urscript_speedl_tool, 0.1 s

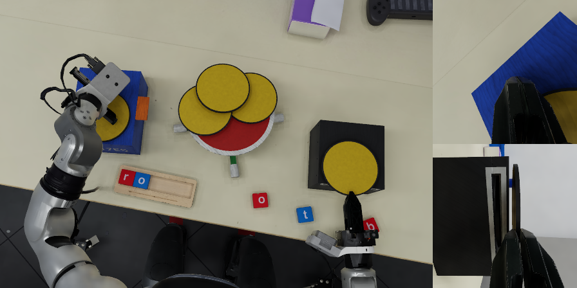R 262 749 75, -2 1 100, 0 -100 1, 3. L -229 736 313, 5 67 74, 67 52 -52, 0. Camera 846, 0 97 24, 100 0 0

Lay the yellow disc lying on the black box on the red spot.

speedl(in_tool([0.122, 0.025, 0.092, -0.11, 0.44, 0.08]), a=5) # right
rq_move(255) # right
speedl(in_tool([0.000, 0.000, 0.000, 0.00, 0.00, 0.00]), a=5) # left
rq_move(255) # left
